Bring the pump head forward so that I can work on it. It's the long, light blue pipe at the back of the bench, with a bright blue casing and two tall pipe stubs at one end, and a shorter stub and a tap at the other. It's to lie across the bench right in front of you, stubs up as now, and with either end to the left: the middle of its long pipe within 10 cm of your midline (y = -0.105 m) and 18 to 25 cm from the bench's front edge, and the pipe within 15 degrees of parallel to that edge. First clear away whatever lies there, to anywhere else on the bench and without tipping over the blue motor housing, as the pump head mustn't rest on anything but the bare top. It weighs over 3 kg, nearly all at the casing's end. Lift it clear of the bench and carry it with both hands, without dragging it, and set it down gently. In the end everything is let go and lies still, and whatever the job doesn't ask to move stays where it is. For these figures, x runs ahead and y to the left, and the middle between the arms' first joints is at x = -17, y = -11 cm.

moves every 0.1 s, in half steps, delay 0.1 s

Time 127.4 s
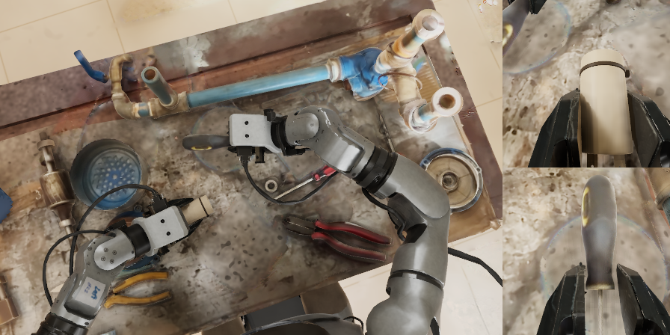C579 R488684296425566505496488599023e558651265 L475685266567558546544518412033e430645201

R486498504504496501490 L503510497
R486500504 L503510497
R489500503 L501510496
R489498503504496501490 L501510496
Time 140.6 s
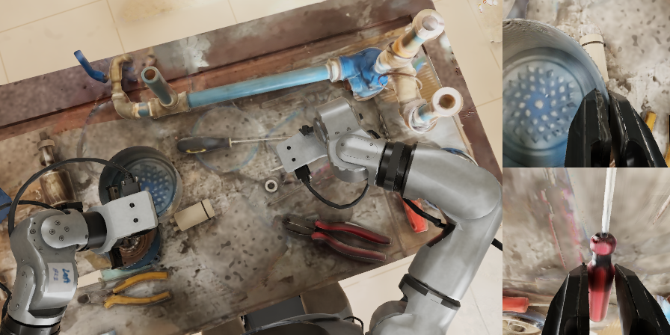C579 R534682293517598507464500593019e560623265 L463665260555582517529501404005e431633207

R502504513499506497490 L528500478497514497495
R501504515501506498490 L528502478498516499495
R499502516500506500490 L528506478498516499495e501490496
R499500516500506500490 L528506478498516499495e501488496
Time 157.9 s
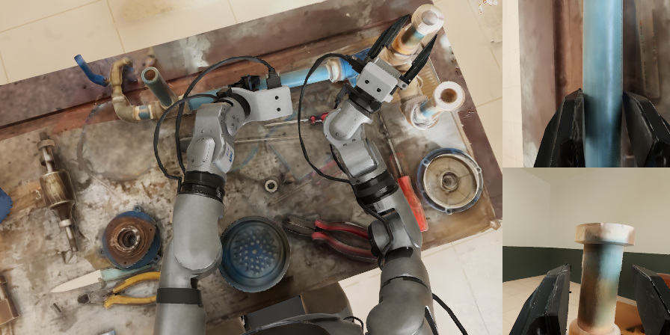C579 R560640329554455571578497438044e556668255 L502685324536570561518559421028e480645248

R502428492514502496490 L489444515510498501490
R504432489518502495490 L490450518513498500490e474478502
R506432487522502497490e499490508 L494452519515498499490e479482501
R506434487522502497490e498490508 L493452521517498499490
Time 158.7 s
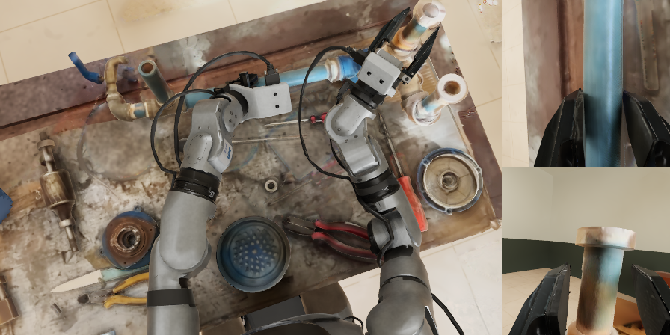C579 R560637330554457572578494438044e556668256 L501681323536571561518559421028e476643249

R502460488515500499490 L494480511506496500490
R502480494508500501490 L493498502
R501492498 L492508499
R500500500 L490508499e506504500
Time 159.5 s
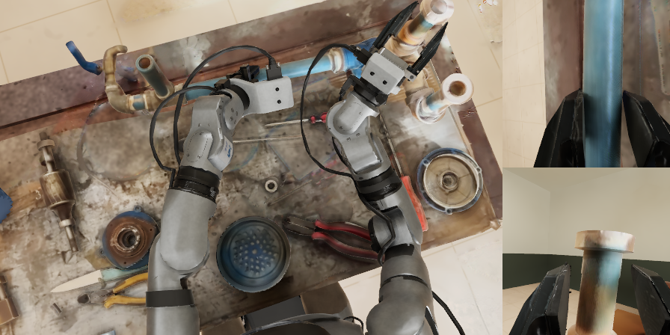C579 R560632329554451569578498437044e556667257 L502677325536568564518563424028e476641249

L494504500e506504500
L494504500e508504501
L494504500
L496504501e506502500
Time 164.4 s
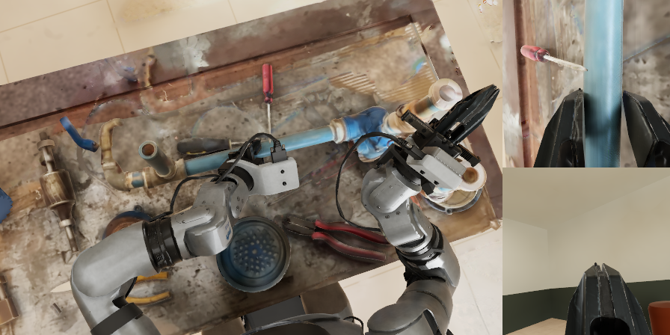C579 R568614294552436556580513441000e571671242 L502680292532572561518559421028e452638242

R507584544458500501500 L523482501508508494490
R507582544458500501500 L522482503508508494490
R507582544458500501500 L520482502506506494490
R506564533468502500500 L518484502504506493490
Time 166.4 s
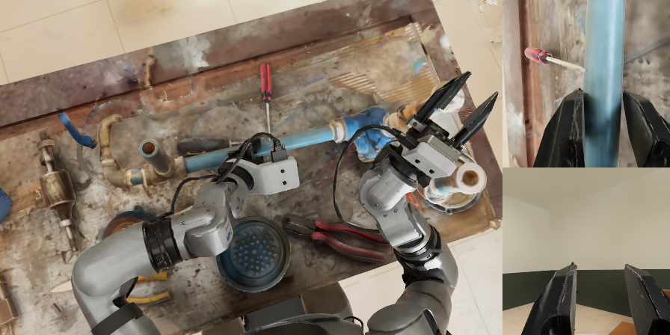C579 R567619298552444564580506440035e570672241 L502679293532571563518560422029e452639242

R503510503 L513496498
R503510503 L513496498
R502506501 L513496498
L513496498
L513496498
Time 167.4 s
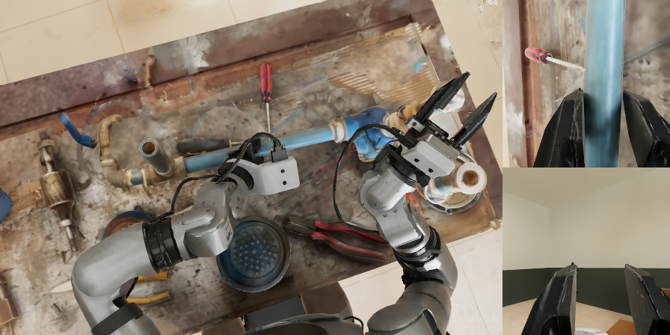C579 R568621298552445565580504440035e570672241 L502679293532571563518560422029e452639242

R487500496 L513496498
R487498496 L513496498
R487498496 L513496498
R487498496 L513496498
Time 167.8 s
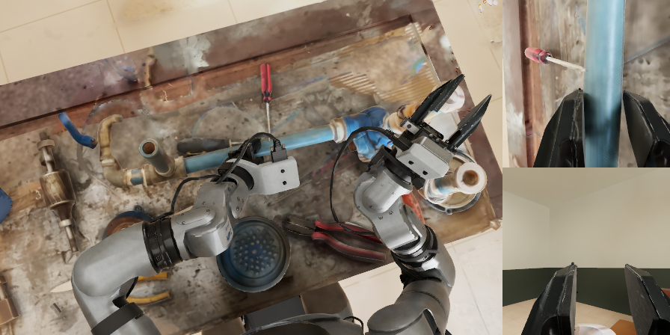C579 R566621298552445565580504440035e569672242 L502679293532571563518560422029e452639242

R485500495 L513496498
R487500496 L513496498
R487500496500500500530 L513496498
R487500494499500502530 L513496498
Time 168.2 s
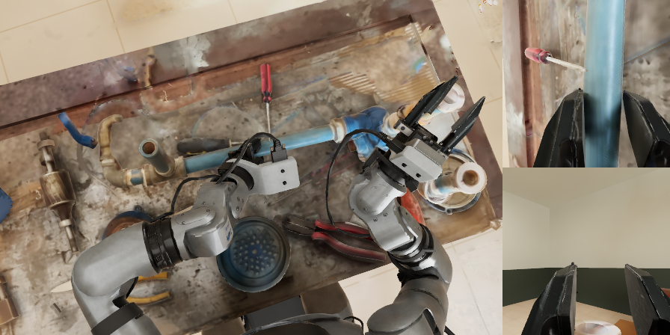C579 R564620297552445565580504440040e568672243 L502679293532571563518560422029e452639242

R485498493499500502518 L513496498
R485498495 L513496498
R489500496 L513496498
R489502496 L513496498
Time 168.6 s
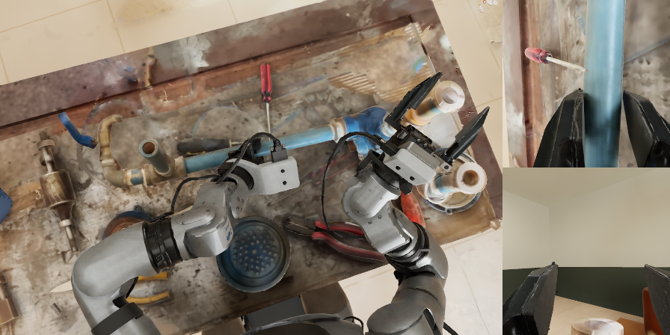C579 R562620296553445565580504440064e567672244 L502679293532571563518560422029e452639242

R487502496497500501500 L513496498
R485502495 L513496498
R485502495496500501500 L513496498
R485504495 L513496498
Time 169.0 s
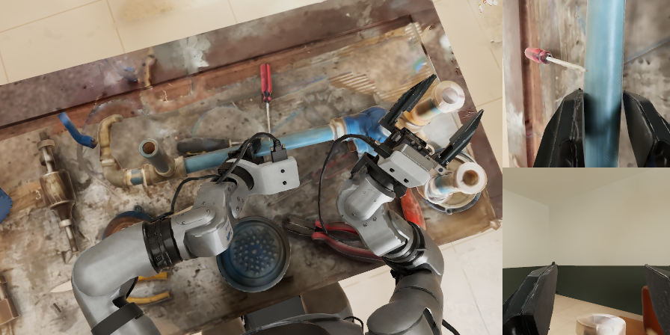C579 R560620295553446566579504439064e565673245 L502679293532571563518560422029e452639242

R489502496e483508501 L513496498
R490506497497498501500e482510498 L513496498
R490504497 L513496498
R487506496498498499500 L513496498
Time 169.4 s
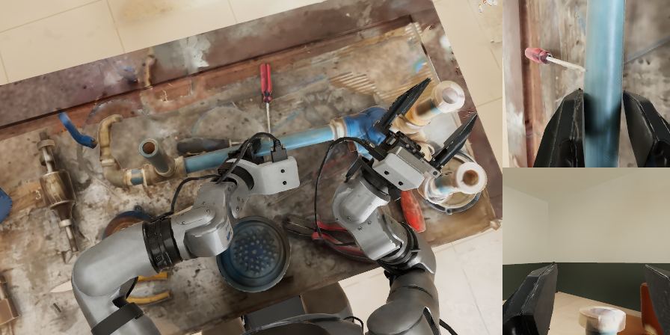C579 R559621295554448566579504439064e563674245 L502679293532571563518560422029e452639242

R486508498 L513496498
R487508496496498501500 L513496498
R490506497 L513496498
R490508497 L513496498
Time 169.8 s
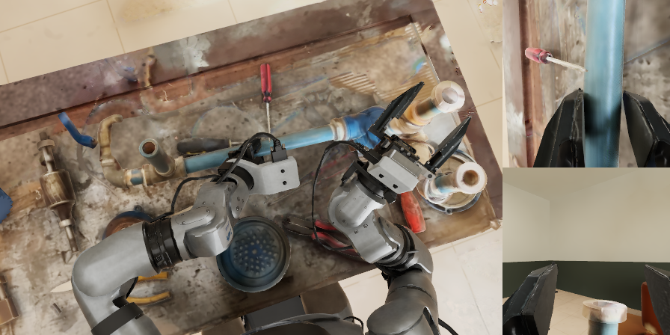C579 R557622294553449567579503439064e562675245 L502679293532571563518560422029e452639242

R492510498e486512491 L513496498
R492512498497500501500e485514489 L513496498
R492512498 L513496498
R490510497498498499500 L513496498
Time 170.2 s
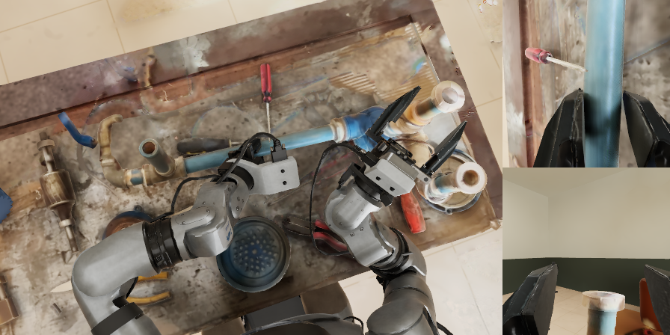C579 R557624293554451568579503439064e560676244 L502679293532571563518560422029e452639242

R492510499 L513496498
R494510500497498501500 L513496498
R494512498 L513496498
R494514498496500501500 L513496498
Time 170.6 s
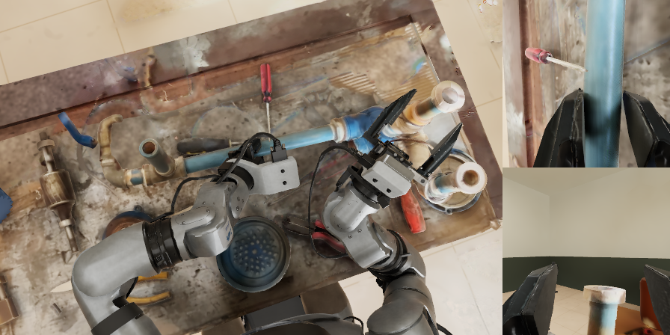C579 R556626293554451569579502439064e559677242 L502679293532571563518560422029e452639242

R494514498e490510486 L513496498
R494514500496498501500e488512486 L513496498
R494514500 L513496498
R494512500 L513496498
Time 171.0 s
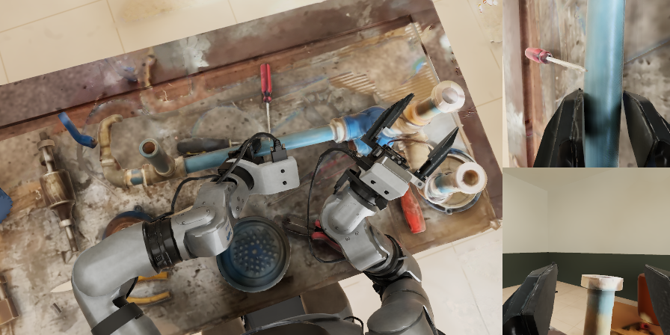C579 R556628292555453569579502438064e558678240 L502679293532571563518560422029e452639242

R494514500497498501500 L513496498
R494514500 L513496498
R494510500 L513496498
R496512501497498501500 L513496498
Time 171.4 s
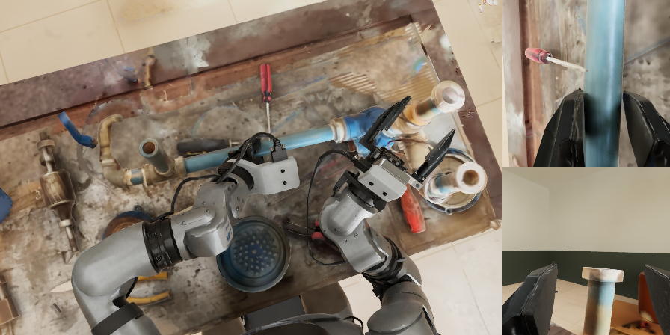C579 R556630292555454570579501439064e558679239 L502679293532571563518560422029e452639242

R496514501 L513496498
R494516500496498501500 L513496498
R494514500 L513496498
R494514498496498501500e490508486 L513496498
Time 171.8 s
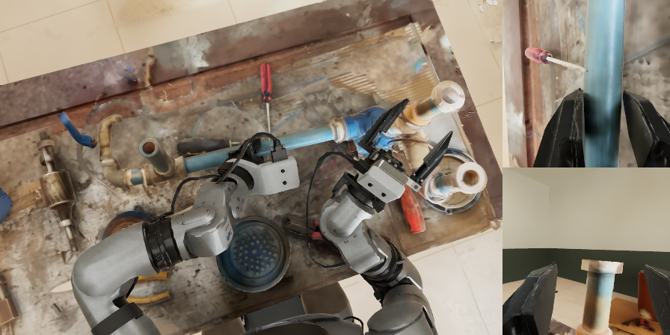C579 R556632292555455571579501439064e559680237 L502679293532571563518560422029e452639242

R496514499e490508484 L513496498
R496514501 L513496498
R496508501500498500500 L513496498
R494512500497498501500 L514496496
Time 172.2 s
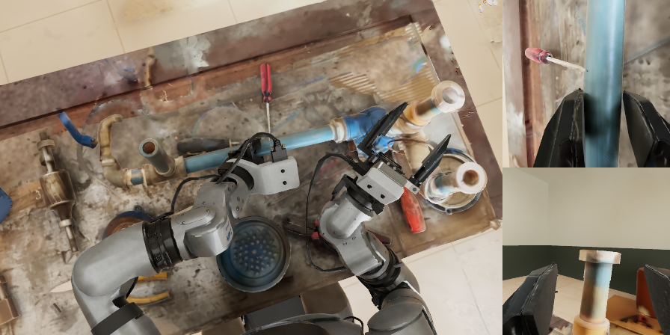C579 R556634292556457571579500438064e558681235 L502679293532571563518560422029e452639242

R494512500 L514496496
R494514500496498501500 L513496498
R496514501 L513496498
R496514499497498503500 L513496498
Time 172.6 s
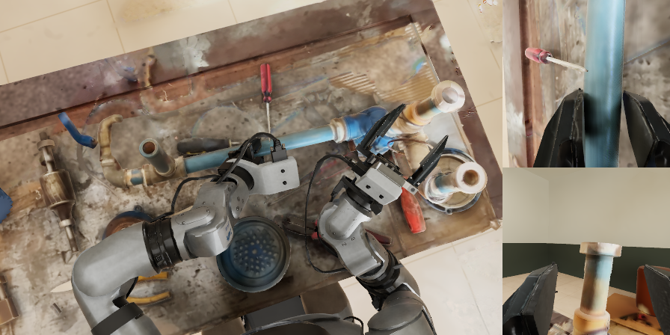C579 R556636292556458572579499438064e558681233 L502679293532571563518560422029e452639242

R496512501 L513496498
R494512500 L513496498
R494514500497498501500 L513496498
R494510500 L513496498
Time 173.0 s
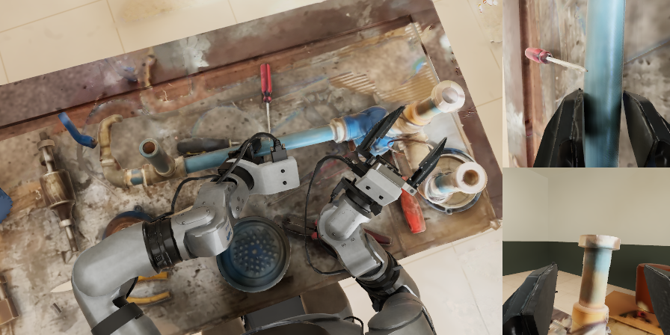C579 R557638292556459572579499438064e558681232 L502679293532571563518560422029e452639242

R496506501 L513496498
R496504501 L513496498
R496504501 L511496497
R496504501 L513496498
R496504501 L513496498
R496502501 L511496497
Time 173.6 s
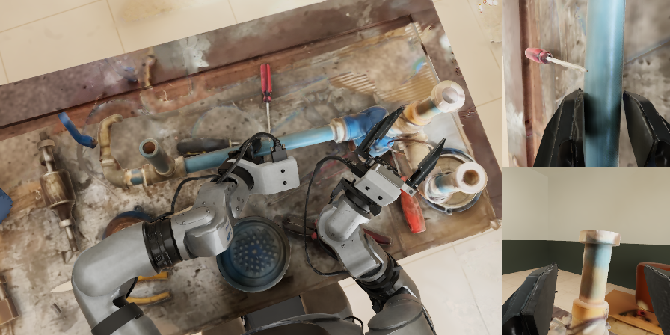C579 R556639291556460572579499438064e558681232 L502679293532571563519560422029e452639242

R496502501 L513496498
L513496498
L513496498
L513496498
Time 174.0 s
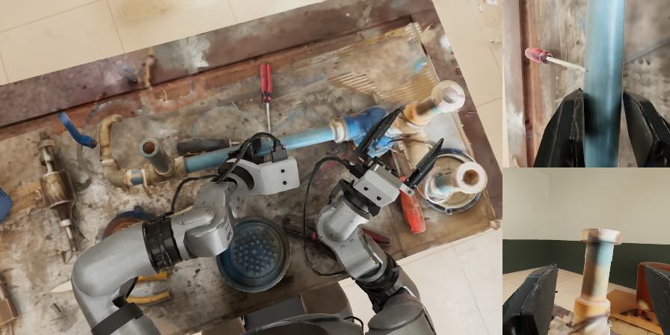C579 R556639291556460573579499439064e558682231 L502679293532571563519560422029e452639242

L513496498
R515502519 L513496498
R529504539 L513496498
R538504550 L513496498
R540502547 L513496498
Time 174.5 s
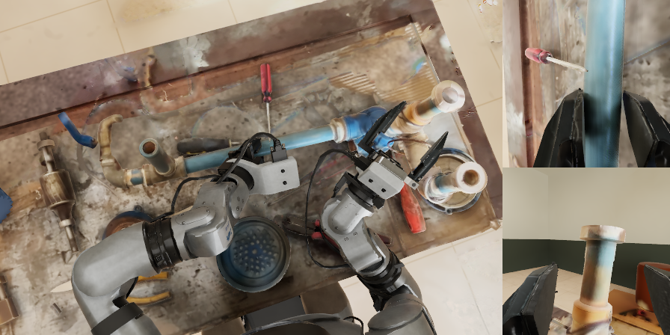C579 R559640295556460573579499439064e559681232 L502679293532571563519560422029e452639242

R526500530 L513496498
R522498522 L513496498
R519498521 L513496498
R516496516 L513496498
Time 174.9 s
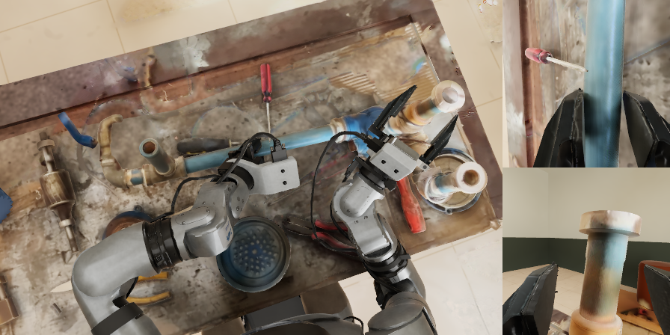C579 R563641301556461573579499439064e560680233 L502679293532571563519560422029e452639242

R508496507 L513498498
R504494501503500499460 L513496498
R502494501503498499460 L513496498
R502494501501500498460 L513496498
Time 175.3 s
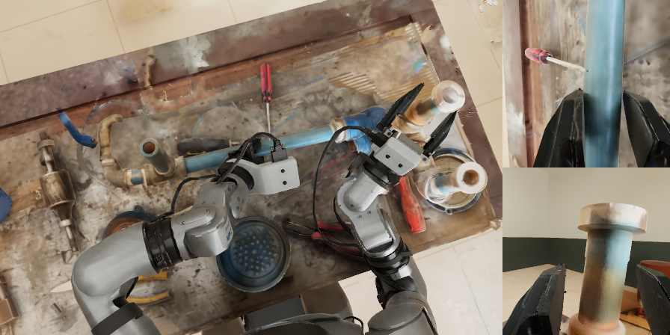C579 R564641302556461573579499439048e561680234 L502679293532571563519560422029e452639242

R502494501501498498460 L511496497
R502494501501500498460 L511498497
R500494500501500498460 L511498497
R497490497 L511498497
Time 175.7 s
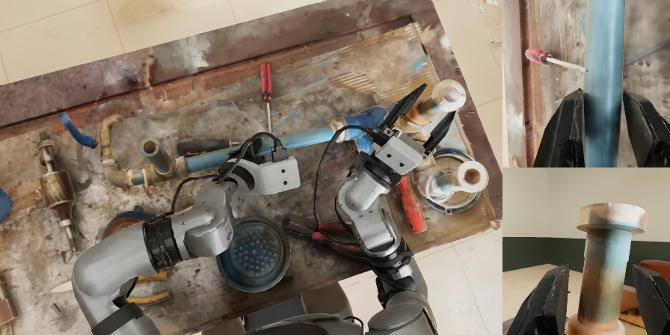C579 R565641303556461573579499439046e561680234 L503679293533571563519560422029e452639242

R496486494503500497490 L509498497
R494480492 L509498499
R493476489508500496490 L509496499
R489470488508498496490 L509496499
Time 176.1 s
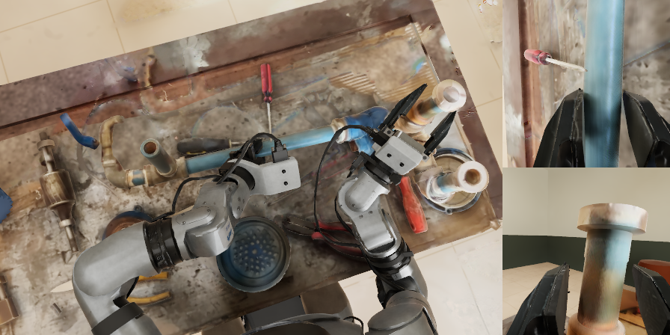C579 R565641302557462573579498438046e561680234 L503679293533571562519560422029e452639242

R487464487510498495490 L506496500
R486458485512498495490 L506494502
R483454486516496495490 L505492504506502500490
R485454487518494497490 L504490506506502500490
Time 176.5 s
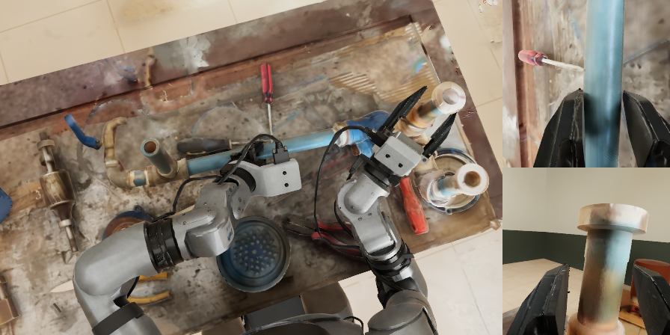C579 R564641301557464573577494437046e561680234 L503680292534572561518558421029e452639242

R485454489520494498490 L504488508507502498490
R486456491520494498490 L504488508507502498490
R486456491520494498490 L504488508506502500490
R486458491520492498490 L504488508506502500490
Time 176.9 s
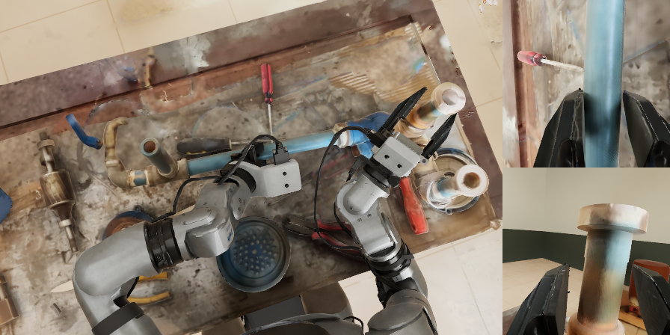C579 R564641301557464573577493436046e561680235 L504680292534572561518558421029e452639242

R486458491520494498490 L504488508507502498490
R486458491519494500490 L504488508507502498490
R488458492519494500490 L504488508507502498490
R484452491520494498490 L504486508506502500490
R480448489520492496490 L502486507506502500490
R477444488521492494490 L500486506506502500490
R475440486523492495490 L498484506507500498490
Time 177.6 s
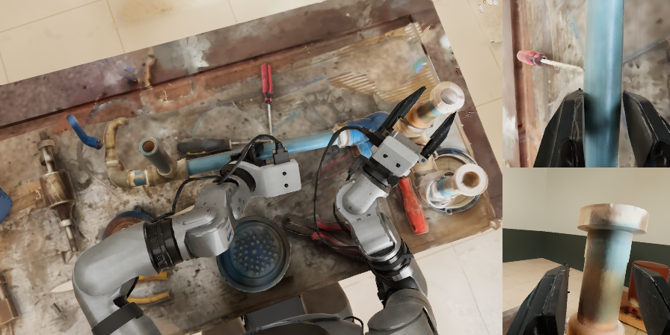C579 R564640301557463574577492437046e561679235 L503680292534572560518558421029e452639242

R472442483523494495490 L494484504506502500490
R471446480523496495490 L491484503506502500490
R475450481522496497490 L494486504506504500490
R477456480520496498490 L495486503506504500490
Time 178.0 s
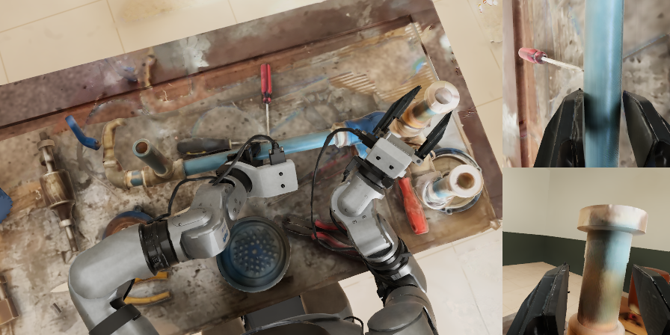C579 R561637300555460573577490437046e560679237 L502680291534572561518558421028e450638241

R480458479519498500490 L494488500506506500490
R478460478518498502490 L490488499506506500490
R481462481518498502490 L494490500506506500490
R483464480518498502490 L496492501506504500490
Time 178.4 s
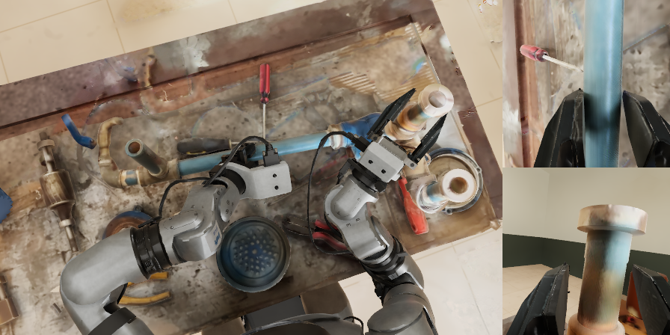C579 R558636299555459572576490436046e559679238 L500679291535572560517559421028e448638239

R483466480518496502490 L496492501506504500490
R481466481518496502490 L494492500504504499490
R482468484516496503490 L494492500
R482468484516496503490 L494492500
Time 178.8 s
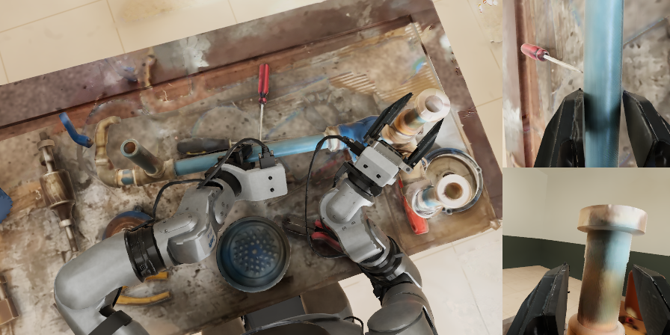C579 R557636297556458572576490435046e558679238 L498679290536571560516559421028e447637238

R484468484516498503490 L496492501
R486468485516498503490 L497494503504504499490
R486468485516498503490 L497494503504504499490
R486470485516496503490 L497494501504504499490
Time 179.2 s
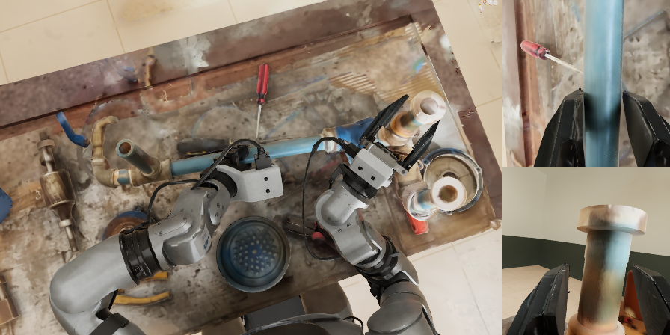C579 R556635296557458571575490434046e557679239 L497679290536571560515559421028e445637237

R484470484516496503490 L496494501
R484470484516496503490 L494494500
R486470485516496503490 L494494500
R486472485516496503490 L494496500504504499490
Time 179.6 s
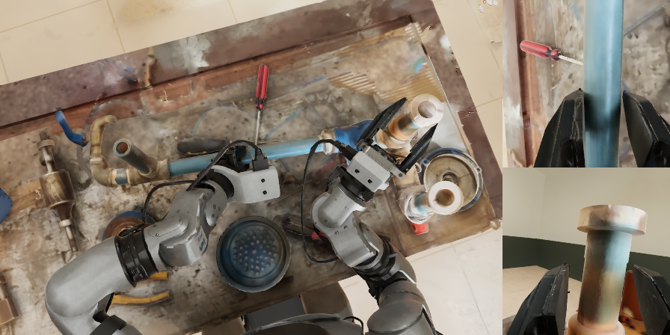C579 R555635295557458570574490434046e556680239 L496679289537571560515559421028e445637236

R485472487516498503490e480502504 L494496500
R487472489515496505490e480502504 L496496501
R489472490516496503490 L499496502
R490470492516496501490 L501494503
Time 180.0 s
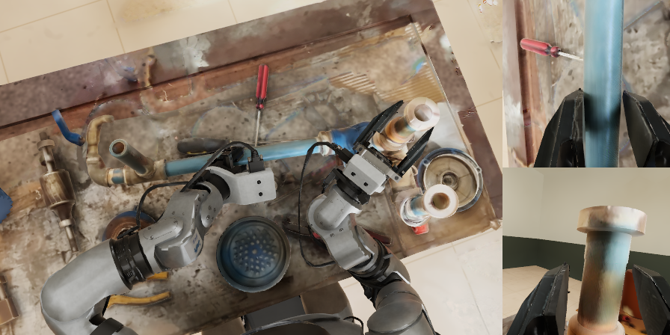C579 R554635294558458570574490433046e554680239 L495679289537571560514560421028e443637235

R492472491516496503490 L501496503
R492472493514496502490
R492474493514496502490
R494478494512496502490
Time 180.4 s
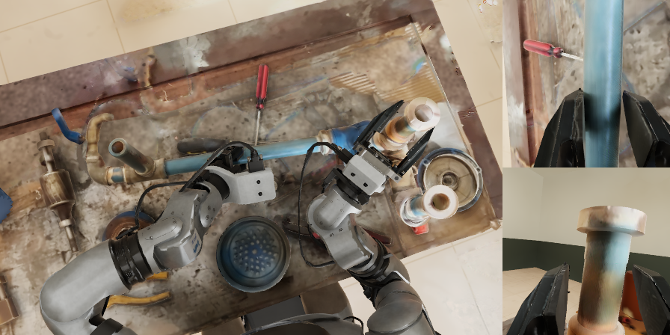C579 R553634294558457569574491433046e554680239 L495678290538570561514561422028e443637234

R494480494512496502490
R494480494512496502490
R496482494510496501490
R497488497506498502490
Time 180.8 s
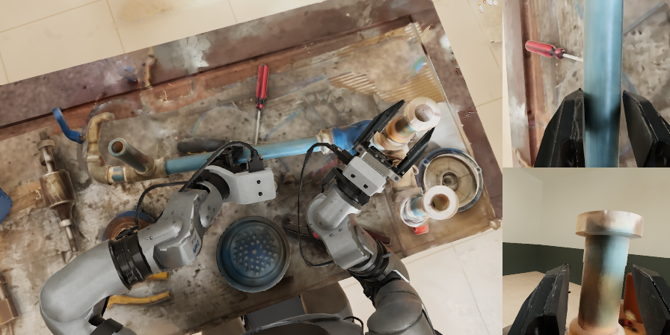C579 R553633293557455568574493433045e554680239 L495678290538569561514561422028e443637234

R496490499
R496492499
R498498499
hold
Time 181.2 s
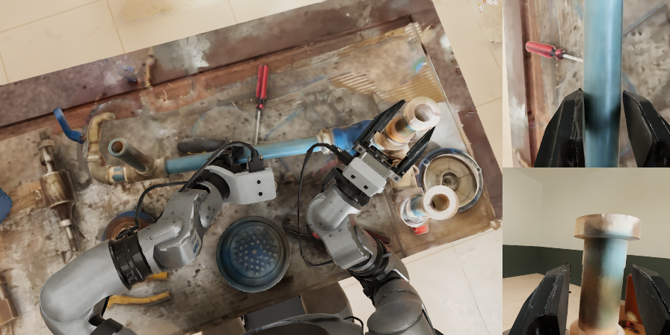C579 R553632293557454568575494434045e554680240 L495678290538569561514561422028e443637234

hold
hold
hold
hold
hold
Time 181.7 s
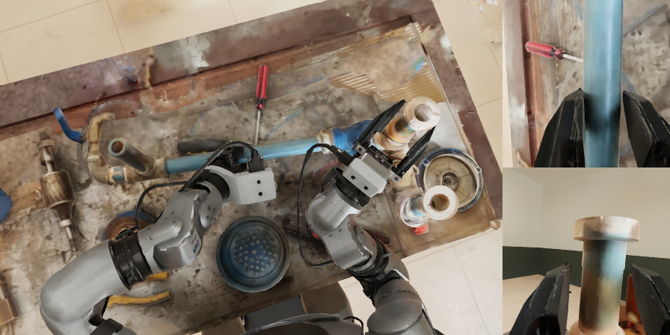C579 R553632293557454568575495434044e554680239 L495678290538569561514561422028e443637234

hold
R501508498 L499508497
R501518496 L499516496
R501524496 L499520496
R501522496 L499518497
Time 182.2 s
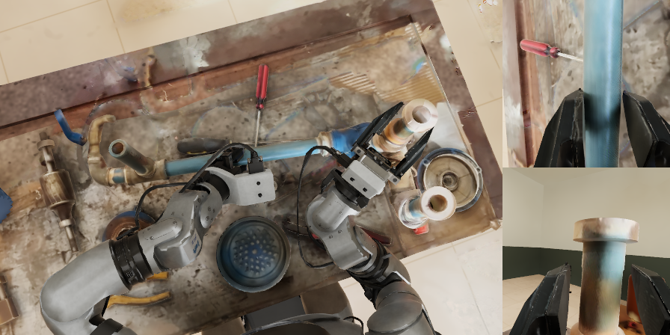C579 R552634293557454568575495434044e554680238 L495680289538570560513560421028e443637234

R501514496 L500508500
R503512497 L502508501
R503512497 L503508499
R503512497e494508479 L502508501
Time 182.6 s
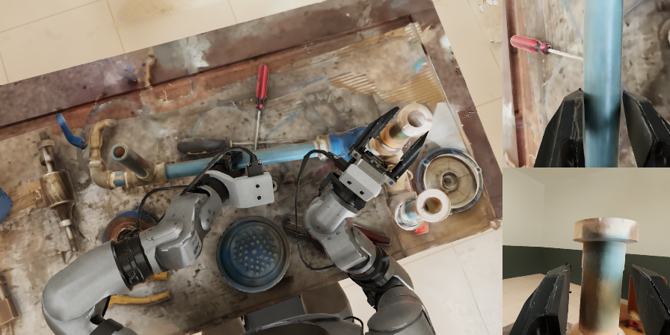C579 R552637292556454569576496435044e555681235 L495683288537571560513560421028e443639234

R503510497e494508479 L502506501
R506510496 L504506501
R503504497 L506502502
R504506495 L504504501
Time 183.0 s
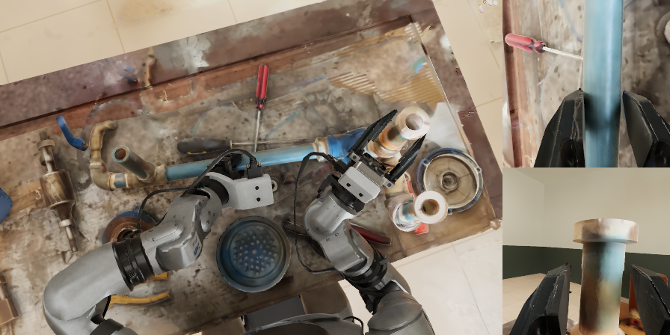C579 R552639292557454569576497435044e555682233 L494684288537571560513560421028e443640234

R504508495 L504504501
R504510493 L504506499
R504508495 L504506499
R502508494 L502506501
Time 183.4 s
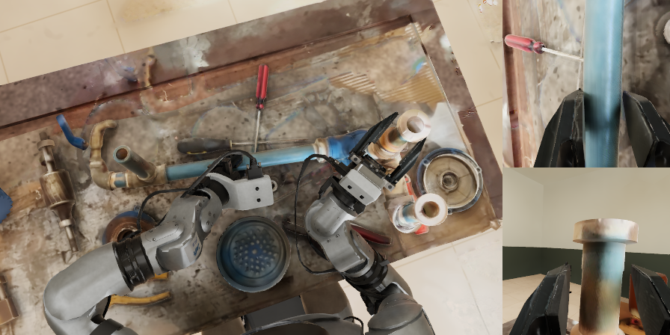C579 R553640291557454568576498435044e555682231 L495685288538570560513560421028e443640234

R502508494e495506482 L502508501
R502510492e494506479 L503508499
R502512494 L503508499
R501512496495500496490 L503510497
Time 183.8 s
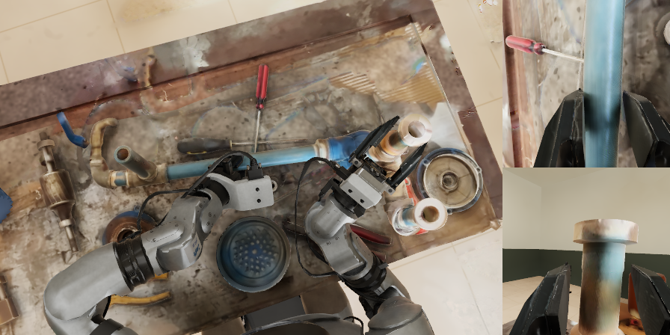C579 R553640290558453567575499434044e555683230 L495685288538570561513561422029e443640234

R501514496495500496490 L501510496
R501518496493500496490 L501512496
R501520496493502496490 L501514496
R501520498491502495490 L501514496
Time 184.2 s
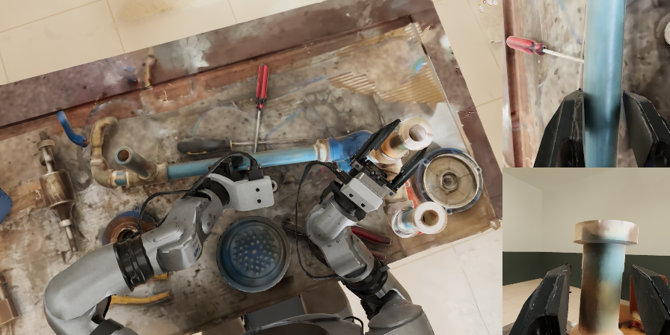C579 R554640289557452566576500435044e555683228 L495685288538569561513562422029e443641234

R500520500490502497490 L501514496
R499518502489502496490 L502512494
R499518504489502496490 L502514494
R501518504489502496490 L502514494
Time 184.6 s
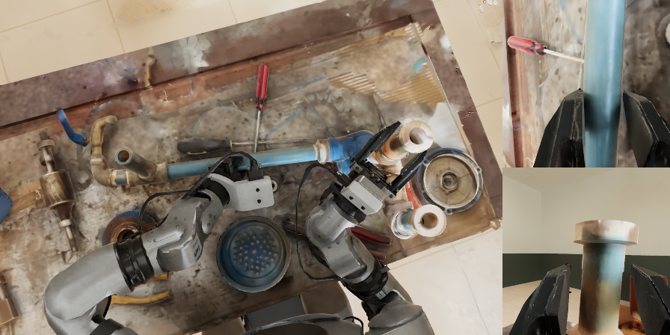C579 R554640288558451566576501434044e556683228 L495685288538569562513562423029e443641234

R499518504489502496490 L502514494
R499518504489502496490 L502514494
R499518504489502496490 L502512494
R501518504489502494490 L502512494
R499510510489502494490 L501508496
R498502514489502496490 L501504496
R496494520489502496490 L501498496
R496488520490500497490 L501492496
R498484514493500496490 L502490494
R501482509 L504486493
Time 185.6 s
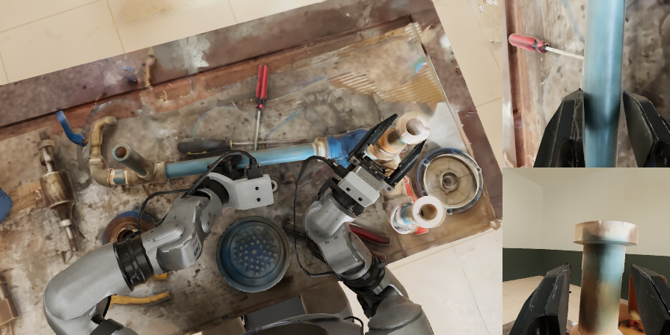C579 R553639291557453567575497434044e554683230 L494684289537569562514562423029e443640234

R503484503 L506486494
R506486500 L507486492
R507492498 L508490488
R508494496 L509494486
